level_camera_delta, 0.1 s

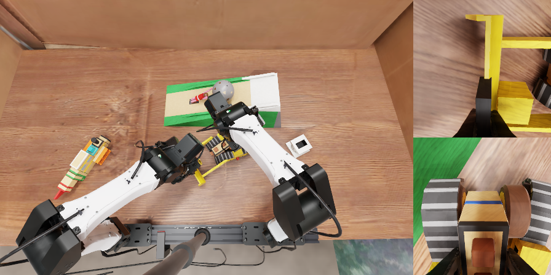R 97 749 262, 19 96 18, 55 5 -84, 31. L -60 765 160, 20 96 19, 82 -27 51, 9. Camera 850, 0 95 33, 100 0 0

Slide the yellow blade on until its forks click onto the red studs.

R486502491496502507469 L517525510501497500491
